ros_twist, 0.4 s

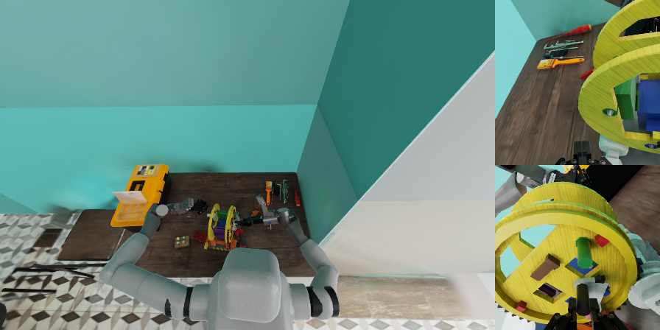R 385 56 144, -6 98 -19, 68 -10 -73, 15. L 476 239 178, 28 -87 -40, -94 -16 -31, 0. Camera -48 -1 1192, 64 1 -77, 0 -100 -1

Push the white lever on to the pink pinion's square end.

right_twist: {linear: {x: 0.022, y: -0.003, z: -0.017}, angular: {x: 0.10, y: 0.64, z: 0.00}}
right_gripper: {position: 0.000}
left_twist: {linear: {x: 0.000, y: 0.000, z: 0.000}, angular: {x: 0.00, y: 0.00, z: 0.00}}
left_gripper: {position: 0.000}
